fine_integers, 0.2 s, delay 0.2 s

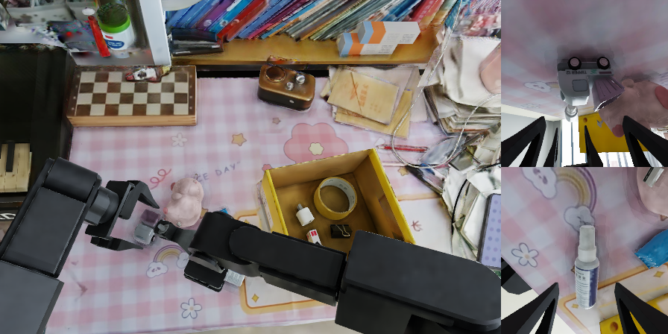R 456 9 61, 0 0 -100, 89 -45 -1, 59. L 531 138 67, -15 -58 -80, 94 -35 8, 78. Camera 319 10 772, 42 -10 -90, -7 -99 8
45556,904,6086,-26705,-16459,45,5868,53099,13841,6702,21819,14779,-6657,7836

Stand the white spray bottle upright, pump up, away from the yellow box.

45737,918,3020,-26773,-16361,26,6040,52356,24321,13471,22379,14141,-4657,7958
